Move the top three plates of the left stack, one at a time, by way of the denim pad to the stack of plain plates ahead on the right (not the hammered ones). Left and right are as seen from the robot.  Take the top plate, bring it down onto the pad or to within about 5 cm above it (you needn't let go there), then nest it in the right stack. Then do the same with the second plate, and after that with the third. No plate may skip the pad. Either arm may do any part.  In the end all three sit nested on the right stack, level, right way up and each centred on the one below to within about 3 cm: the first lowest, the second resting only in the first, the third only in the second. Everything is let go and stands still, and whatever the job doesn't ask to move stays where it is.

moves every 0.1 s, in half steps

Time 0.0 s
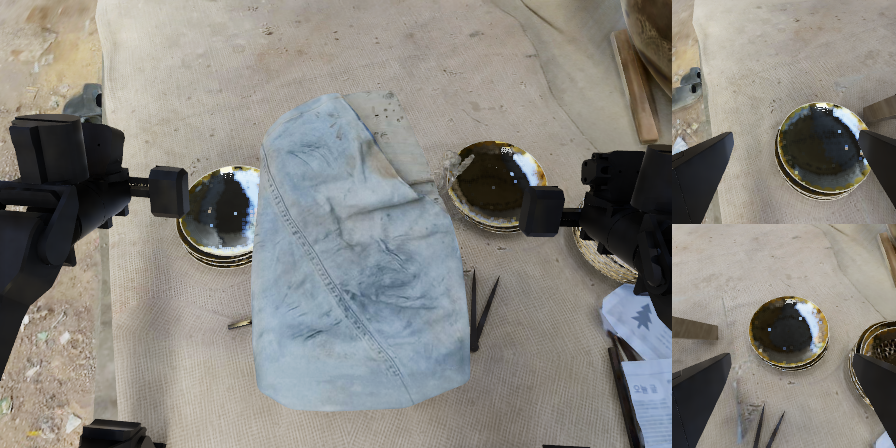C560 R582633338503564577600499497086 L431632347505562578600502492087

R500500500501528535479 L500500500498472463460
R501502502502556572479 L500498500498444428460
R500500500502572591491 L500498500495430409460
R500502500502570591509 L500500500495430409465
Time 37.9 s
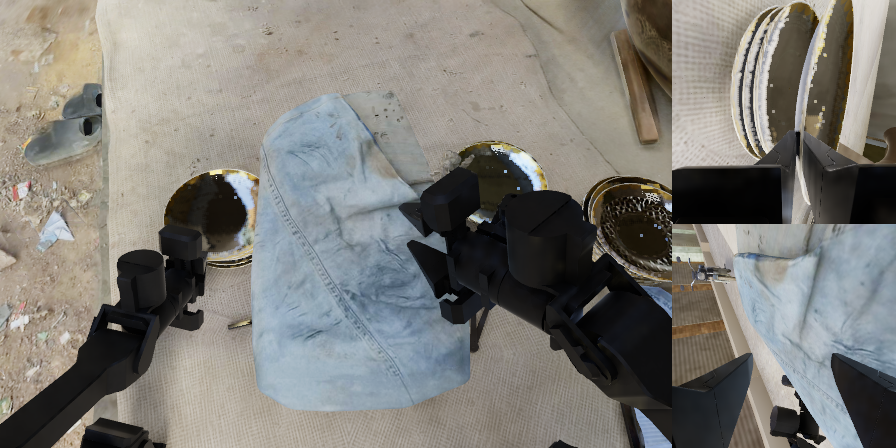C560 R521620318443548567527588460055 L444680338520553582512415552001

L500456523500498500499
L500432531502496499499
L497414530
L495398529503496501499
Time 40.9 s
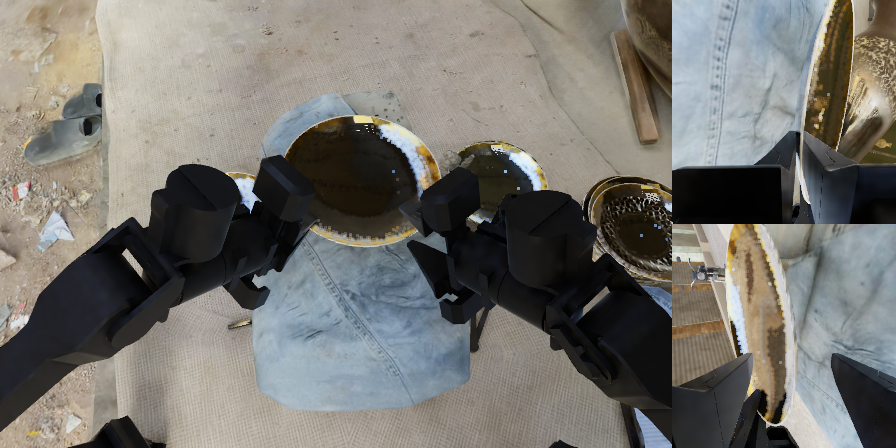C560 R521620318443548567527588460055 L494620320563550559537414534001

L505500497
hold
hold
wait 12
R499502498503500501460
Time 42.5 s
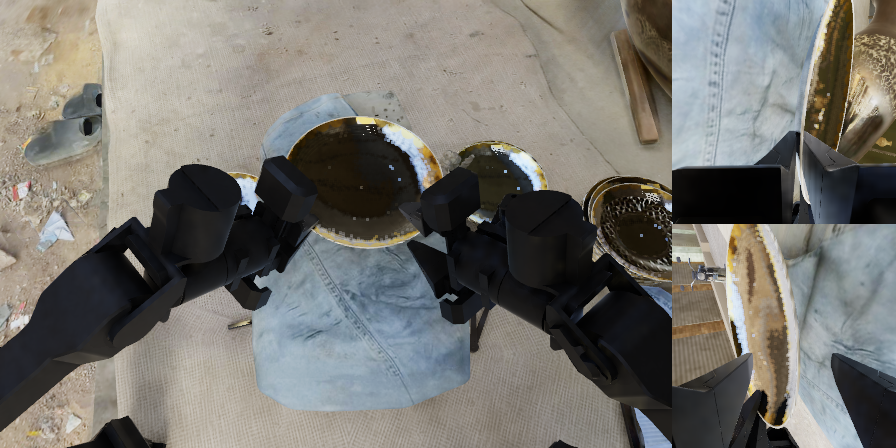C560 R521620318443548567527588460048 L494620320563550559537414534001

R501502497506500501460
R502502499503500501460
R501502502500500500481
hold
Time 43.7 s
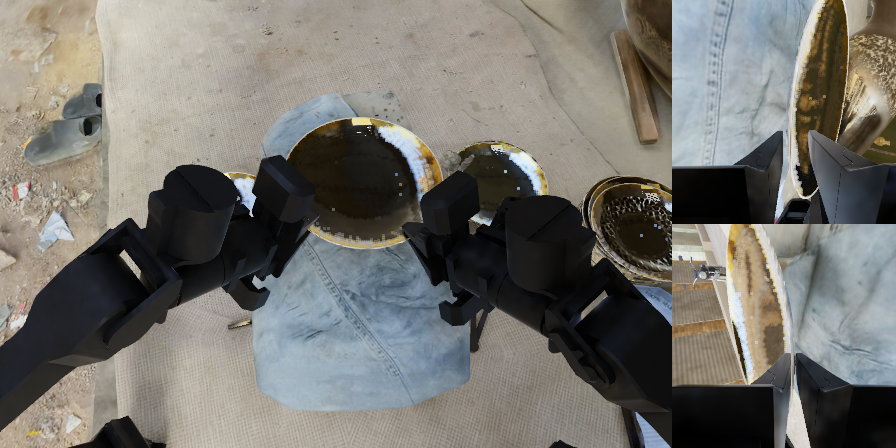C560 R521621318443547567527588461002 L494618319564550559537413534015

R500484500 L490480492
R500480500 L488474489
R502480499 L488476489
R500480500 L488476489
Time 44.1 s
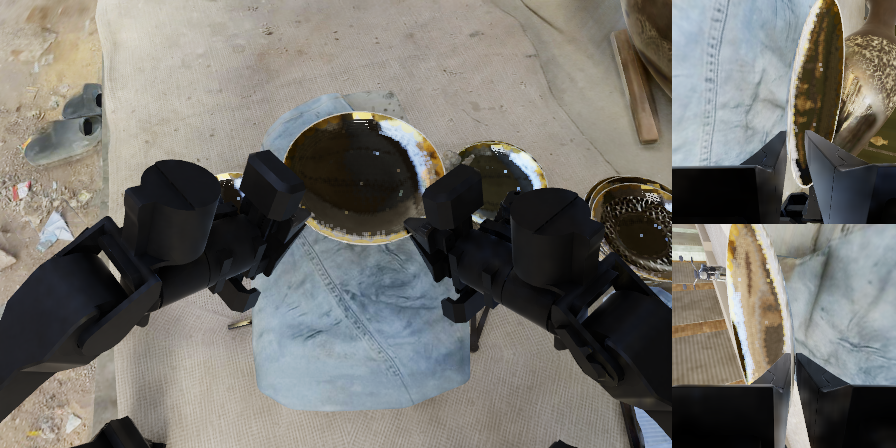C560 R521618318443547567527588461002 L492613317564549559536413533013

R500478500 L487476491
R500480500 L488476489
R500482500 L492480491
R503490501 L495490496
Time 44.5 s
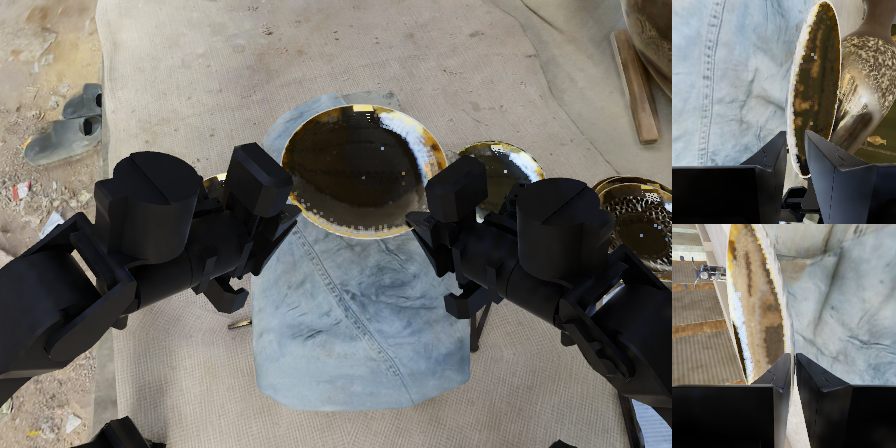C560 R521615318443547567527588461002 L489608315564549559536413533013

R500494500
L501506502
L500504500
L500504500
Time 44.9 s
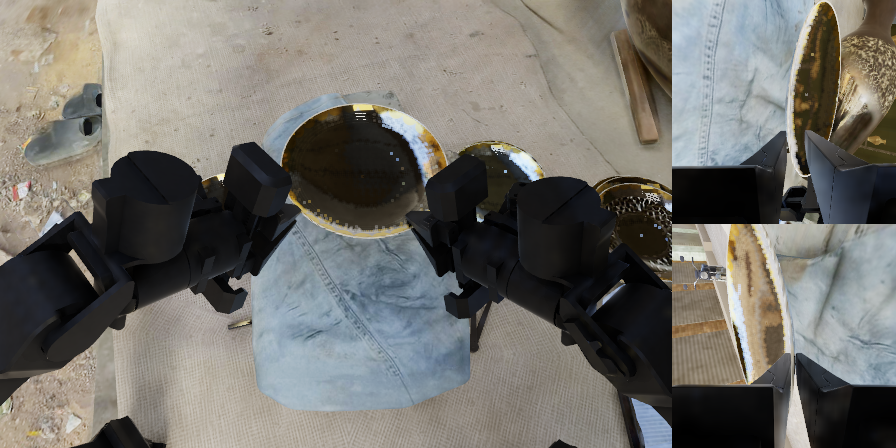C560 R521614318443547567527588461002 L489608315564549559536413533013

L500502500
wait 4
R509498511500506500499
R538496545502518499499
R575494583502534499499
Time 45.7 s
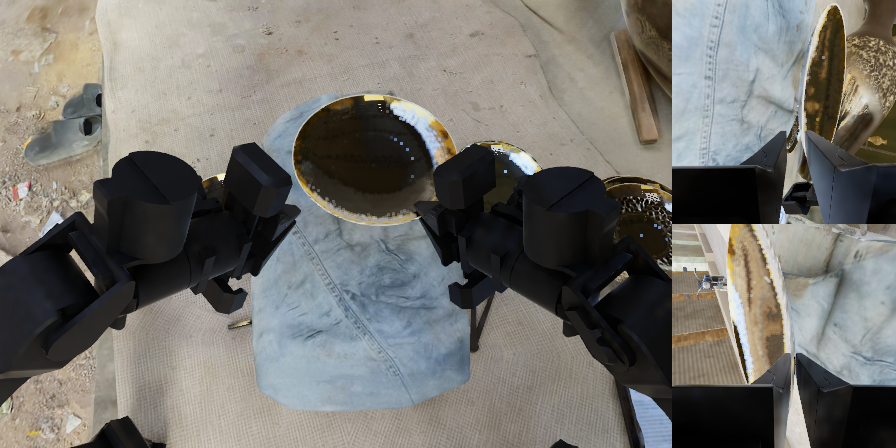C560 R526614324449547572524588459002 L489609315564549559536413533013

R614492610502548499499
R648490620501556497499
R677492613501560497499
R687494595501558497499
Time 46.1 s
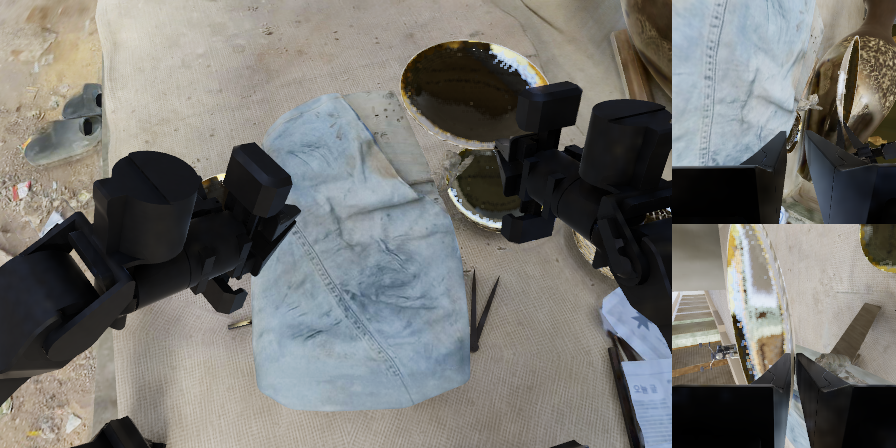C560 R557613347481547586508588453002 L489609315564549559536413533013

R681496571501552497499
R646496545501540497499
R595498523499526498499
R536498508500510500499
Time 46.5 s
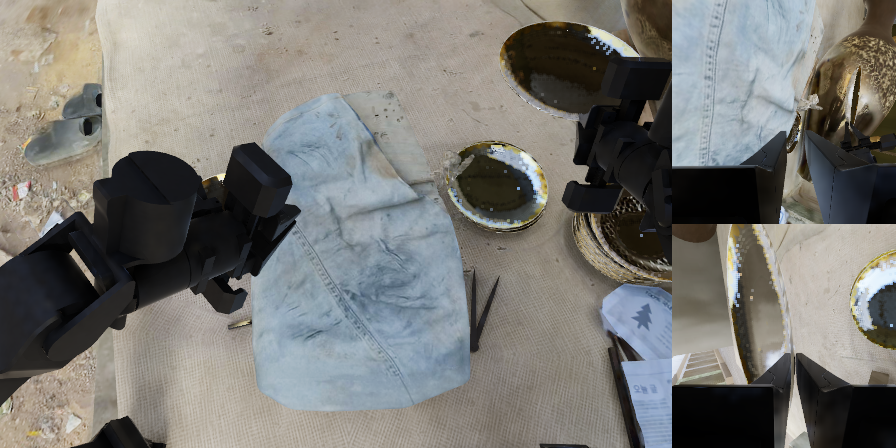C560 R582612355504548588498588452002 L489609315564549559536413533013

R506498501
hold
hold
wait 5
L473512510498492501500
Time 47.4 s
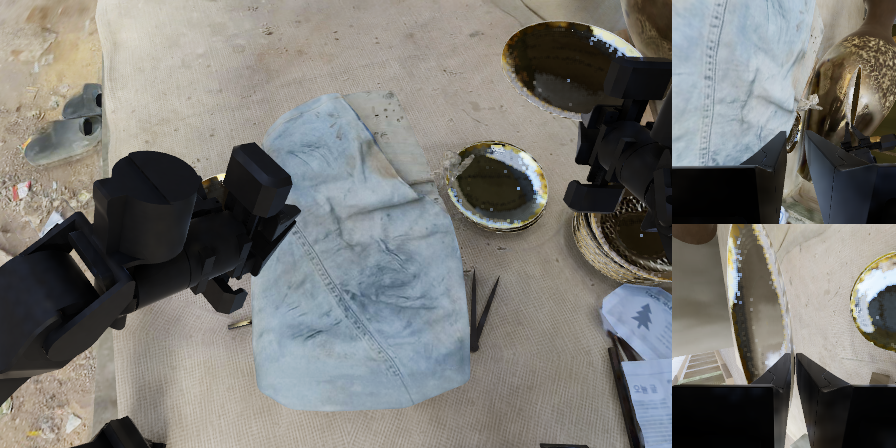C560 R583612355504547588498588453002 L488609316563549560536413534013

L414536525498474504500
L368560533498460504500
L387556523497464502500
L446528508498482501500
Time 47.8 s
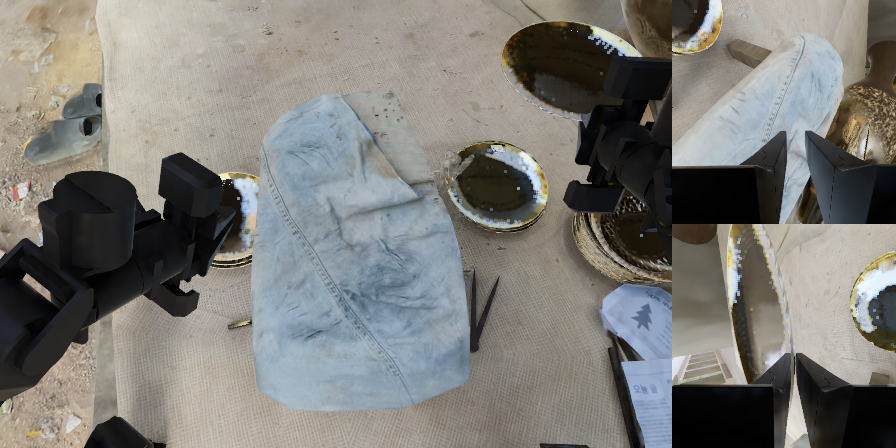C560 R583612355504547588498588453002 L468618321548552571530415543013

L488506500
hold
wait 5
L500508504
L497530521497496502500
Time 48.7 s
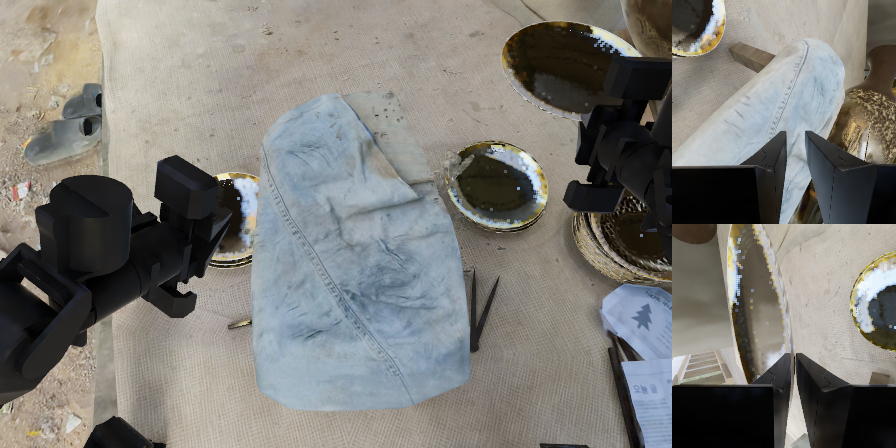C560 R583612355504547588498588453002 L467620322547552572529415543013

L490564541494490501500
L483596556490484504500
L471620563489482505500
L459638559489480505500
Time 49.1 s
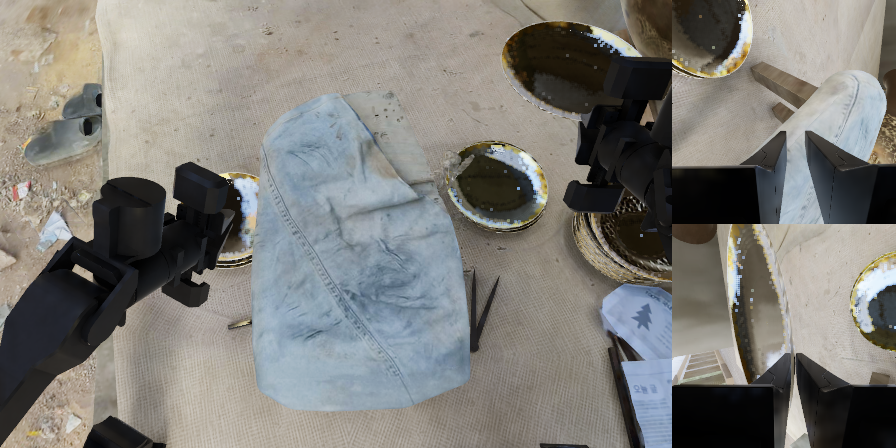C560 R583612355504547588498588453002 L463640332537558573526418551013

L445650548488478503500
L439654531488478503500
L433646514488478503500
L435634498488480503500
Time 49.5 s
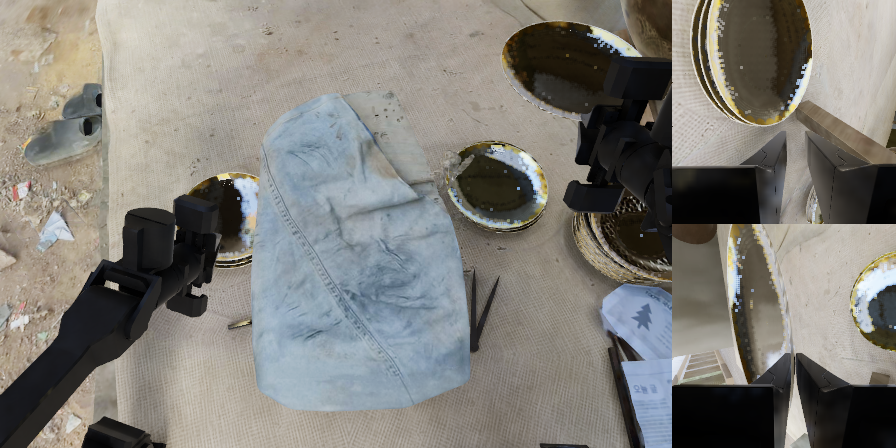C560 R583612355504547588498588453002 L451669338525564572519424562013

L445610487489482502500
L456584483491486501500
L473550486494492499500
L490520495
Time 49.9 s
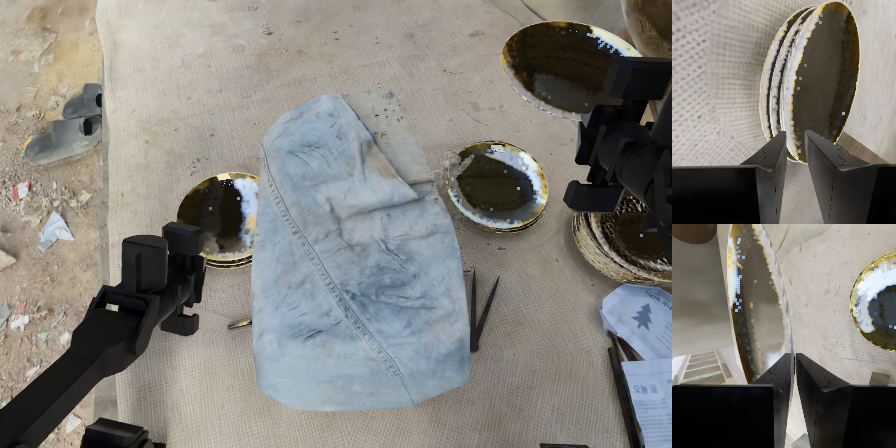C560 R583612355504547588498588453002 L443684335519568571514427567013

L501506497
hold
hold
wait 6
R500504504
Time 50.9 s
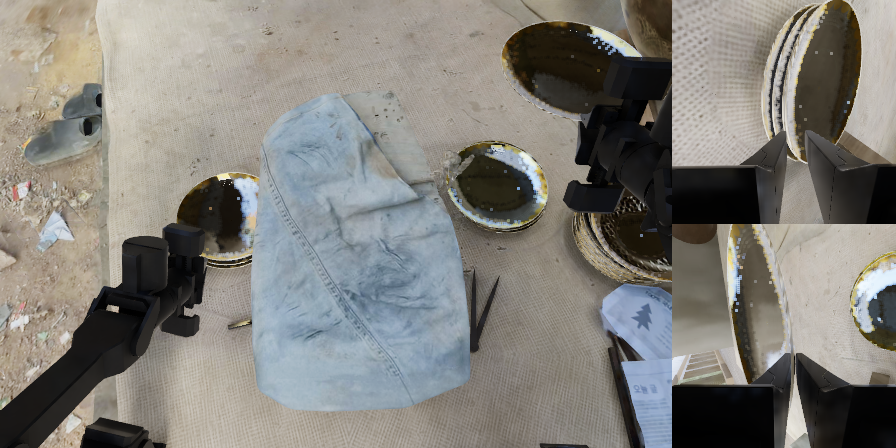C560 R583612355504547588498588453002 L443684335519568571514427567013

R501516513
R503536527
R501558539
R501578547497500499499
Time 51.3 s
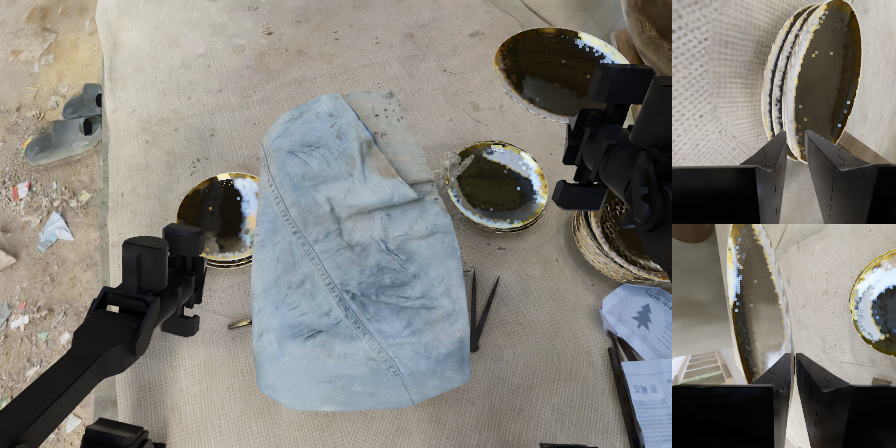C560 R583621361504547588498588453002 L443684335519568571514427567013

R502592548
R503606546498500497499
R502616541
R501622532
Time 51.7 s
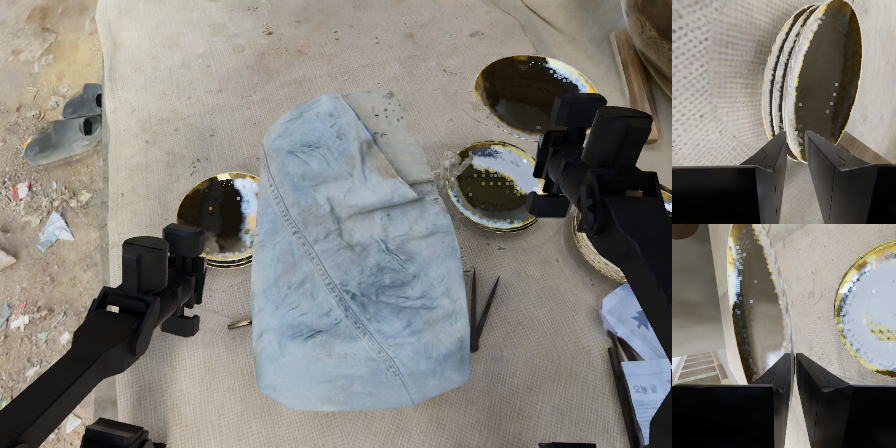C560 R583642370504548588499588452002 L443684335519568571514427567013

R500626519499500498499
R500626507
R501622497498500497499
R499612487
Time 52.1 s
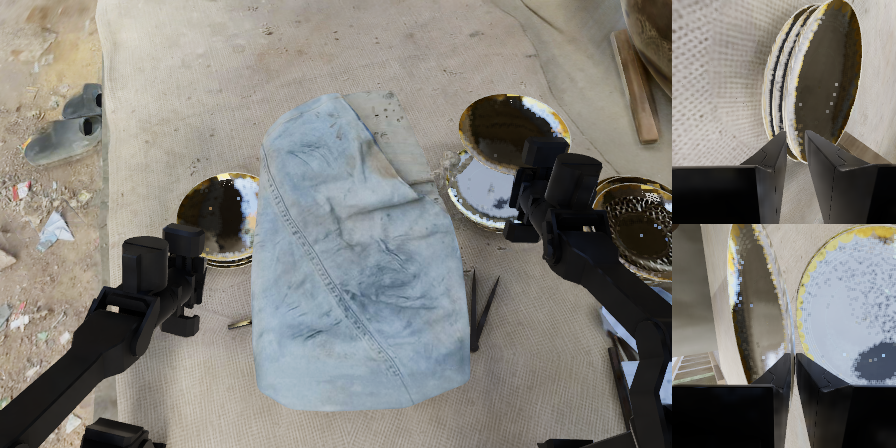C560 R583667370505549587500587451002 L443684335519568571514427567013

R500602477
R499590472
R499574472499500498499
R499558472
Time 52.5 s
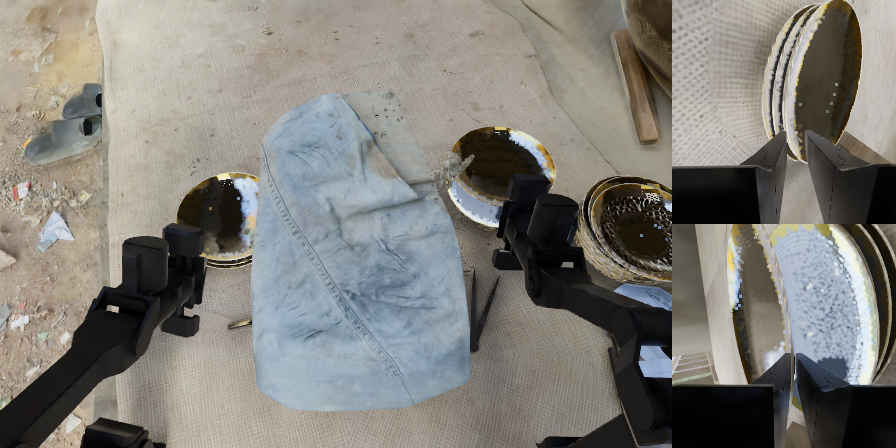C560 R583683365505549587501587451002 L443684335519568571514427567013

R501540478
R500524486
R500510493
R501504497
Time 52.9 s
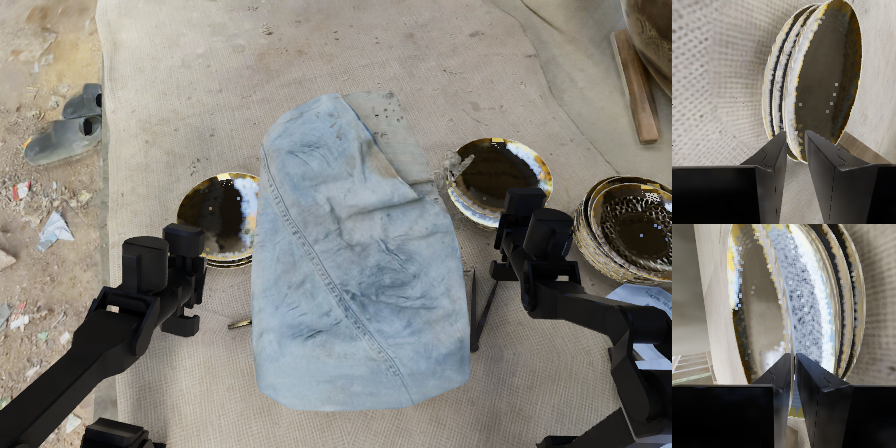C560 R583687362505549587501587451002 L443684335519568571514427567013

hold
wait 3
L500508512
L499530532
L499548543
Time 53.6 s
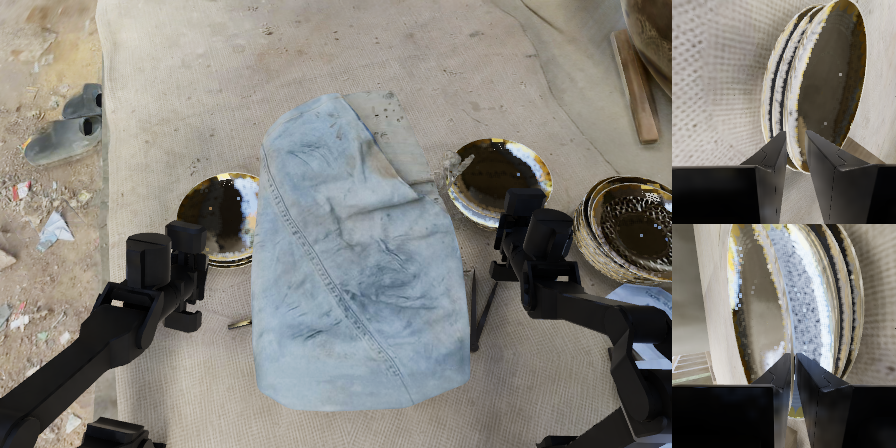C560 R583688362505549587501587451002 L443688339519568571513427567013

L499544536
L499522517
L499508503
hold
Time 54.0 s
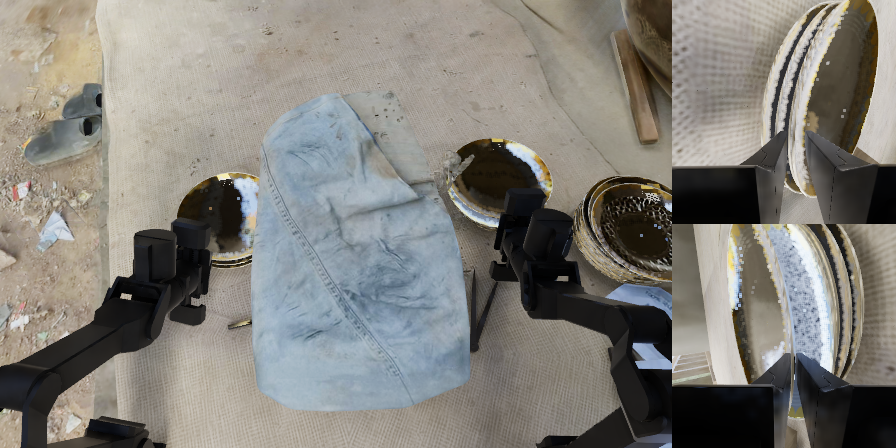C560 R583688362505549587501587451002 L442692342519568571513427567013

hold
hold
R500494504483502499523 L502500499500500500487
R499484510468502501523 L502500499500502500487
R500488507461502501519
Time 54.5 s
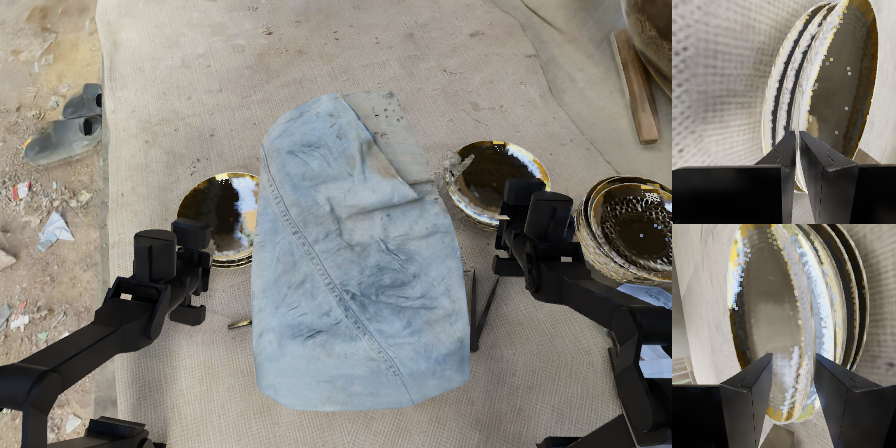C560 R583686363506561579502579439027 L442692342519568571514427567001

R502504499459502502500
R502508496461502501500
R500512496459502502500
R500510496462502503500
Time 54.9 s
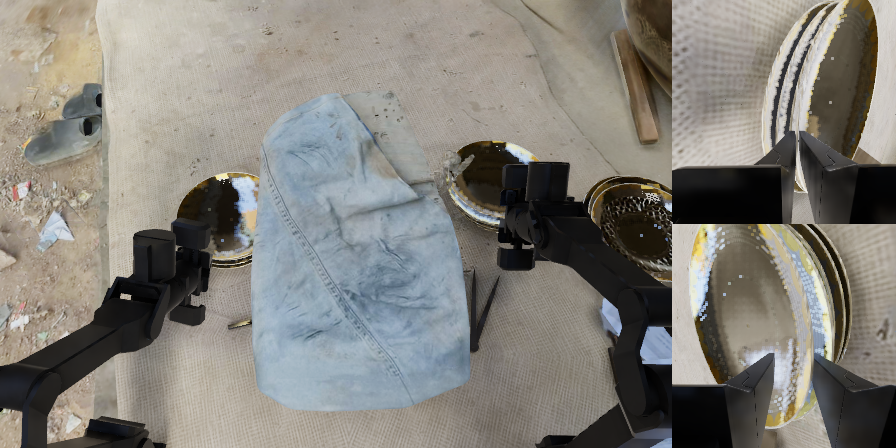C560 R583687363506580560500560420024 L442692342519568571514427567001

R500510496462502503500
R500512496459502502500
R500512496459502502500
R499502487475500501500
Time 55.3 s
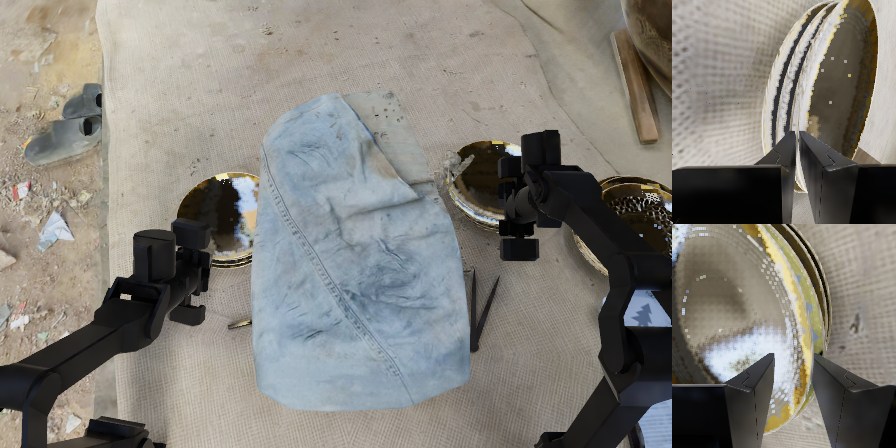C560 R583688362506593537499537407024 L442692342519568571514427567001

R500492481493500500500
R499492479
R497492480
R498494482 L499500498
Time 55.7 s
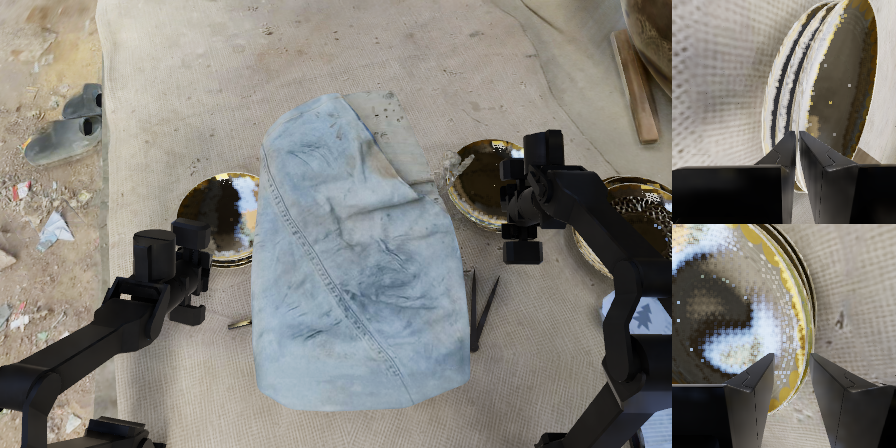C560 R582686359506593536499536407024 L442692342519568571514427567001

R499488487 L497494488
R499480491 L494488480
R499474494 L492484476
R497474492 L492484476
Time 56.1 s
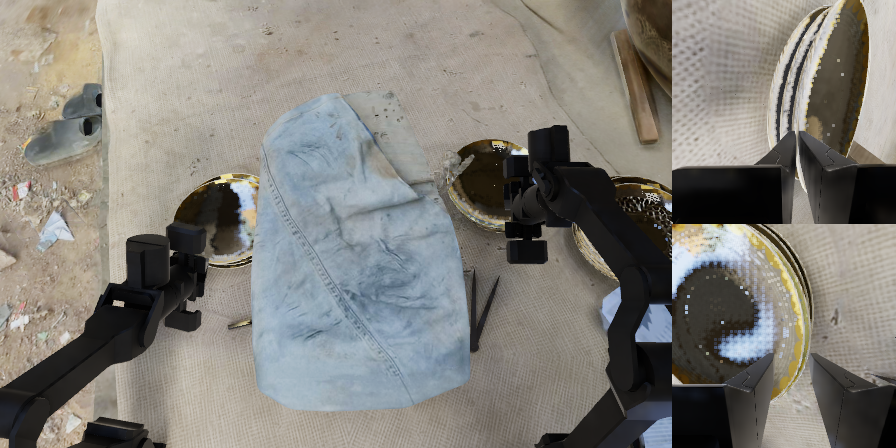C560 R582682357506593536499536407024 L442690338519568571514427567001

R497474492 L492482476
R499482494 L494488483
R501494497 L497496492
hold
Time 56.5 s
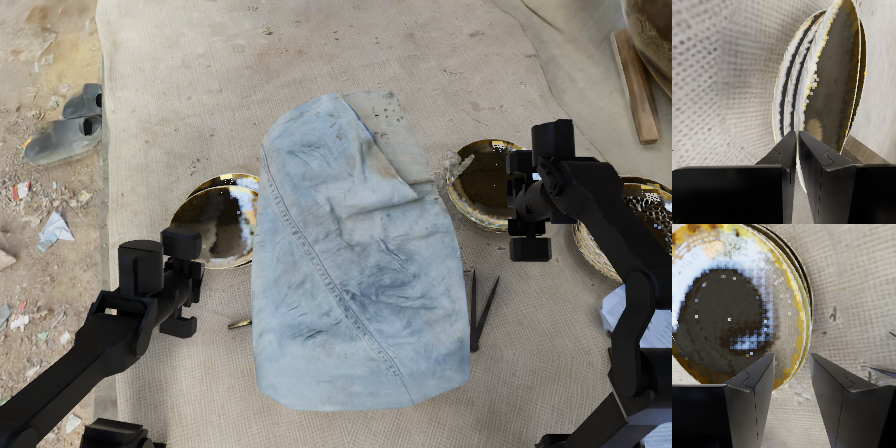C560 R582678357506593536499536407024 L441688336520568571514427567001

hold
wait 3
L499502503507498500517
L499504503512498500517
L500506504511498498514
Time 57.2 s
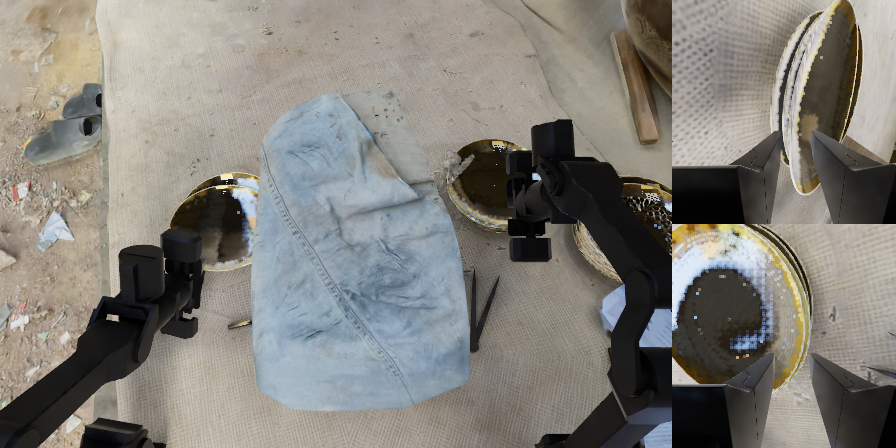C560 R582678357506593536499536407024 L441688336519564574514423563019

L501506506506498499500
L501508506504498500500
L501508506506498501500
L501506506507498500500
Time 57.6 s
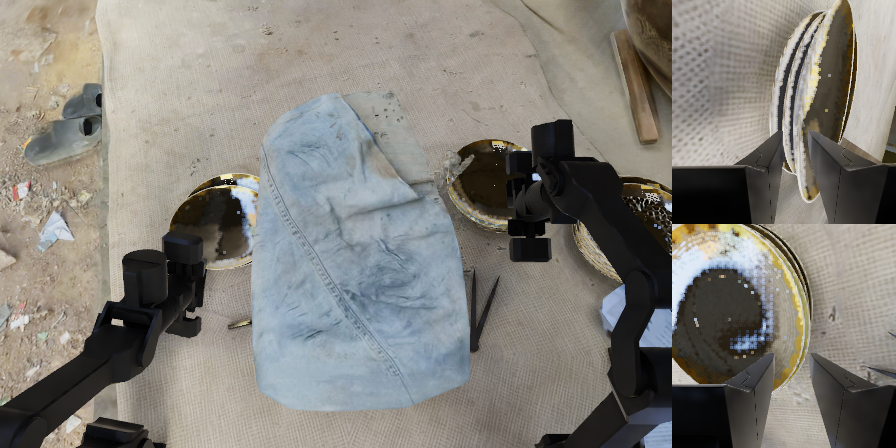C560 R582679357506593536499536407024 L441690337519561577513421560017

L500506504
L501506506506500499500
L500506507
L499506506
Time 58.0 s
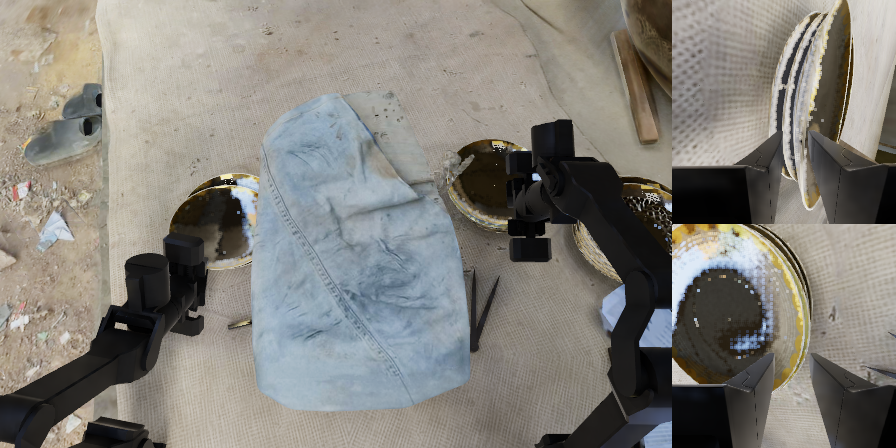C560 R582679357506593536499536407024 L441691338519558579512419557017

hold
hold
hold
hold
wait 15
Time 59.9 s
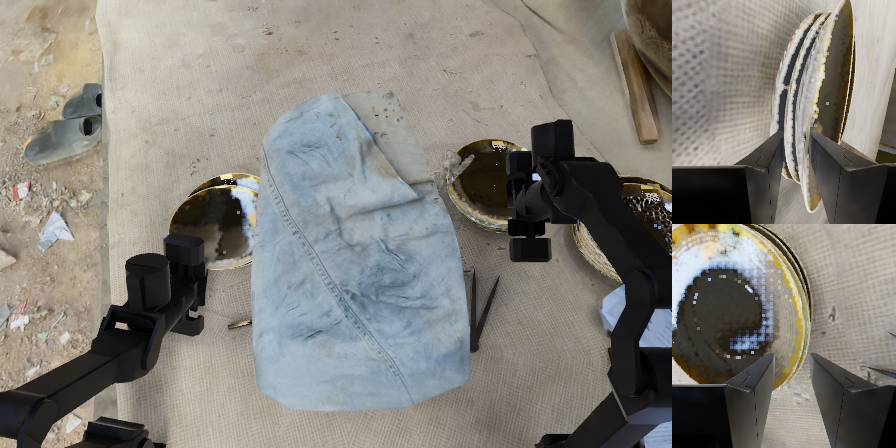C560 R582679357506593536499536407024 L441691339519559579512419557017

R500498500500500500532 L500500500502498499482
R500498500498500501532 L501502497502500499482
R498484497500500500519 L501490497503500501500
R497474492 L498476501506498501500
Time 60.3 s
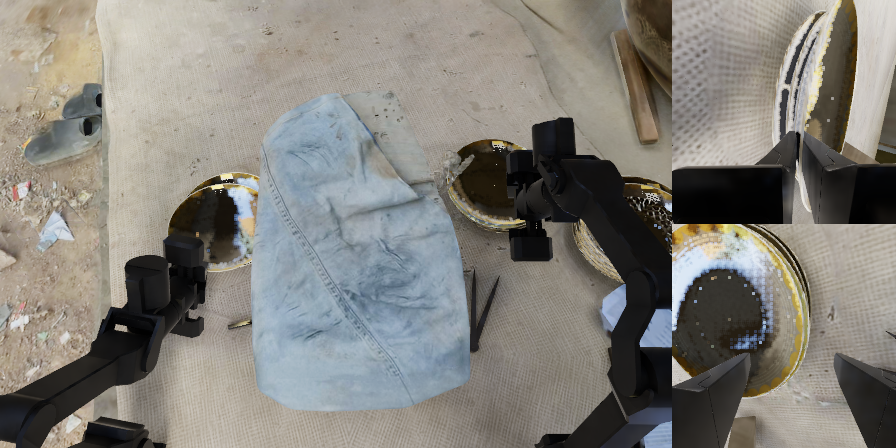C560 R582677356506593535499535406057 L441691338518558579512419557001

R499470491 L501470502506500499500
R500468493 L501466502508500497500
R501472490 L501464502509498499499
R499472491 L501468502509498499499
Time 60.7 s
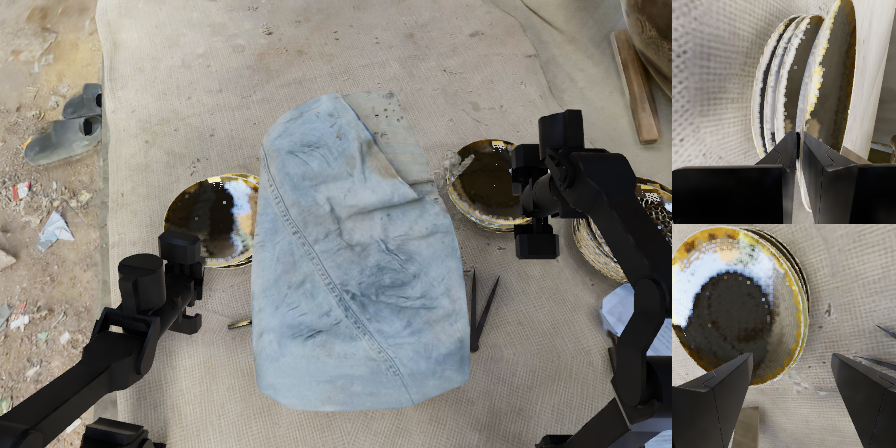C560 R582671355505593535499535406055 L441685338518555582512416553001

R498482497 L500480504
R499494498 L501492502
L501496502
L499496503
L501496502
hold
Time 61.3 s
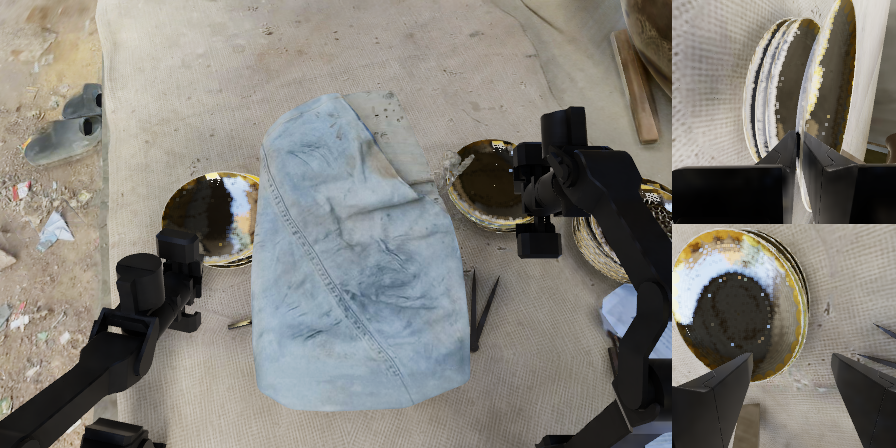C560 R582670354505593535499535406055 L441683338518553583511415552001

hold
L499496503
hold
hold
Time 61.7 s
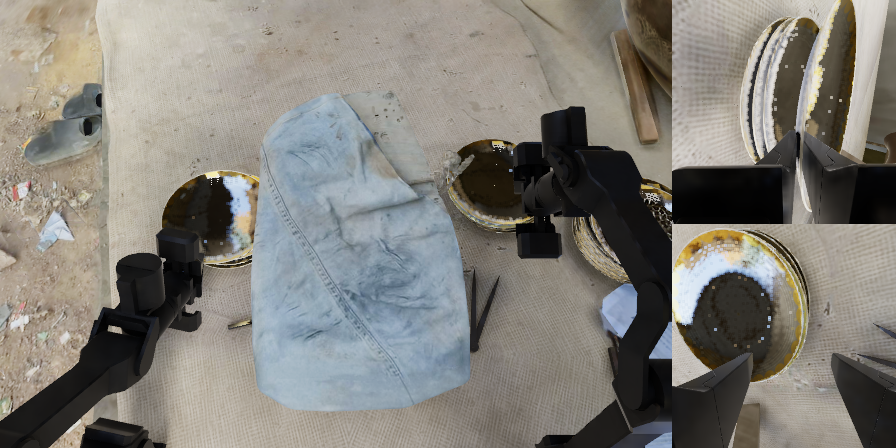C560 R582670354505593535499535406055 L441683338518553583511415552001

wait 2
R490476499506498501500
R463418490520490502500
R435348472538480504500
R417306446549474507500
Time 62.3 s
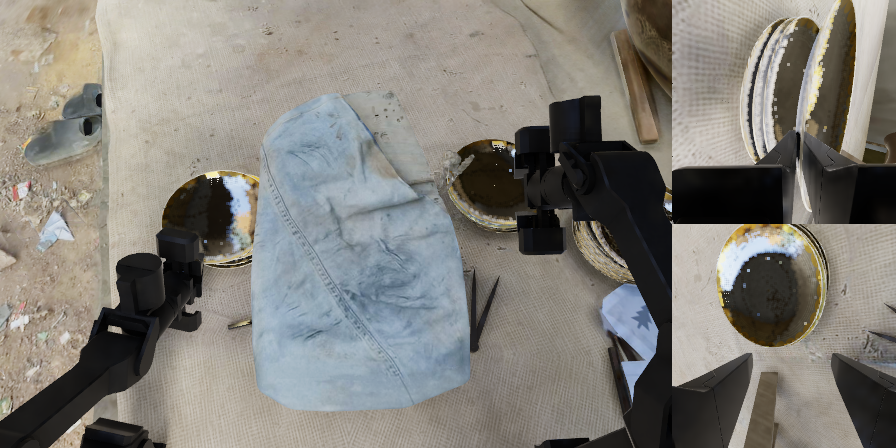C560 R573650350500586551505551414055 L441683338518553583511415552001

R420304421550474509500
R438334412543476508500
R463396433528484506500
R485458469512494504500
